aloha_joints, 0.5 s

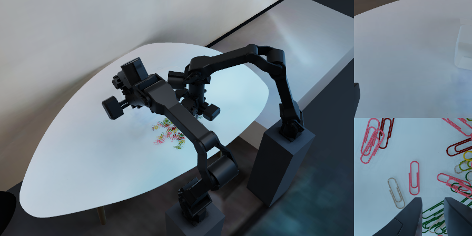R joints 41 114 86 -63 0 -58, 281 -10 45, -1 0 -100, 99 15 -1, 14. L joints -2 70 73 -44 0 -1, 353 241 267, 75 -2 -66, -2 -100 1, 86. Camera -321 611 1077, 48 -42 -77, -66 -75 0
[-0.027, 1.223, 1.275, -0.768, 0.002, -0.010, 1.00, 0.708, 1.994, 1.509, -1.097, -0.004, -1.014, 0.16]

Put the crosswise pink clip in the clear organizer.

[-0.027, 1.223, 1.275, -0.768, 0.002, -0.010, 1.00, 0.720, 1.980, 1.471, -1.091, -0.010, -1.028, 0.15]
